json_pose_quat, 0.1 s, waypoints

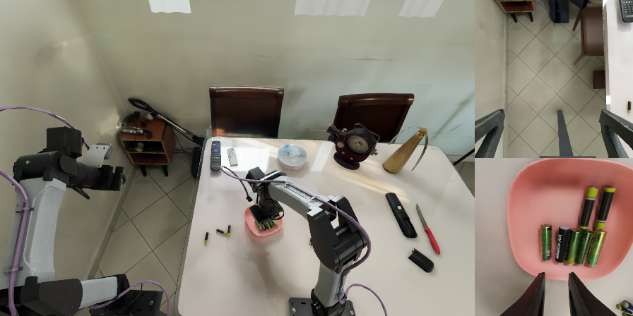R 277 -137 71, -2 -1 -100, 51 -86 0, 21. L 277 356 305, 48 1 -88, -1 -100 -2, 90. Camera -109 -49 885, 64 2 -76, 4 -100 0
{"right": {"position": [0.277, -0.137, 0.071], "rotation": [0.002, 0.964, 0.266, -0.011], "gripper": 0.021}, "left": {"position": [0.277, 0.356, 0.305], "rotation": [0.007, -0.968, 0.008, -0.250], "gripper": 0.090}}

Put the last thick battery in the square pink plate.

{"right": {"position": [0.266, -0.168, 0.083], "rotation": [0.008, 0.937, 0.348, -0.009], "gripper": 0.027}}
